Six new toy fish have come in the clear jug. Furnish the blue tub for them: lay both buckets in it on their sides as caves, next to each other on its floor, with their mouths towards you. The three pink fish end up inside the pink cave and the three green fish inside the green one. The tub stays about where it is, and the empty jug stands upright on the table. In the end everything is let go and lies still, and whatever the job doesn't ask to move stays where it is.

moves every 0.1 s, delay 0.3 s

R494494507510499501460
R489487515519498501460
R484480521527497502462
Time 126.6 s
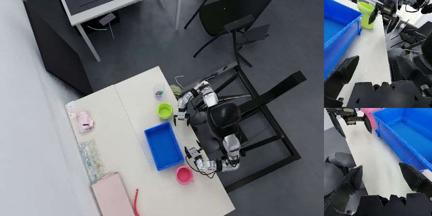C572 R541838324503555417401512504084e575803388 L556838295468540586584469545083e614809259

R484478523528498501481
R484477526531498500492
R483478528532499499500
R485483529531500498500
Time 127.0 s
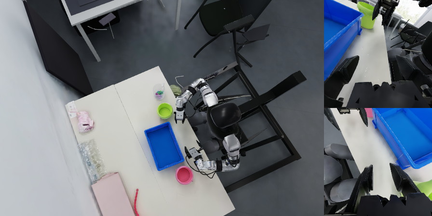C572 R536834329504573432400507502038e566797389 L556838295468540586584469545083e614809259

R488489530529501497500
R488495529527501497500
R485498529526501499500
R484502530525501499500
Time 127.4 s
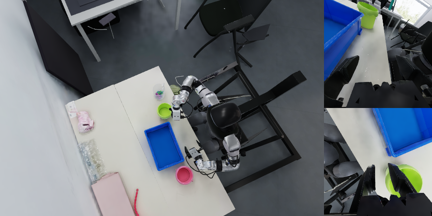C572 R529825336503593462400502499033e550784387 L556838295468540586584469545083e614809259

R483503531525501500500
R481503533526500501500
R478501534526500502500
R475500536527499502500
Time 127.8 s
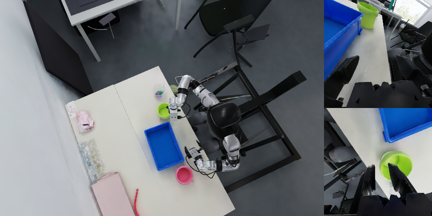C572 R524823344503599490400503497033e542774382 L556838295468540586584469545083e614809259

R473499539528499502500
R470498541528499502500e489486482
R468497542527499503500e490487482
R470496542525500502500
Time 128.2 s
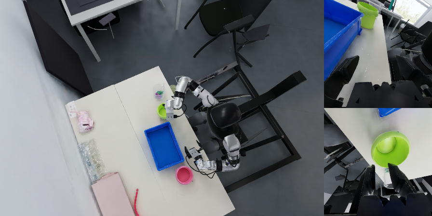C572 R517823354501598520400503494033e538769377 L556838295468540586584469545083e614809259

R471498543523500501500
R467494541520499503500
R464491540517499504500
R465491539513500504500
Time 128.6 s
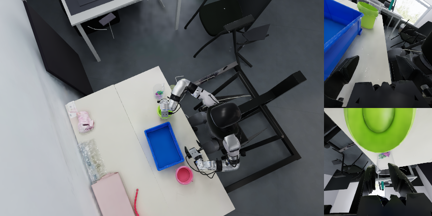C572 R507823367499587549400504491033e535766371 L556838295468540586584469545083e614809259

R465491539511500504500
R469491534508500504500e496503491
R473490529505500504500e496503490
R484492519502501503500
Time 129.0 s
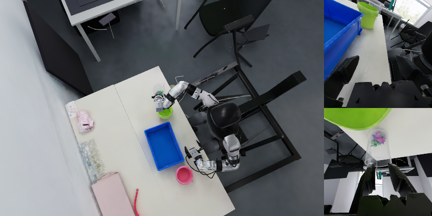C572 R497823379497577564401505490033e533768368 L556838295468540586584469545083e614809259

R491492510501502503500
R495494504
R496494503
R497494503
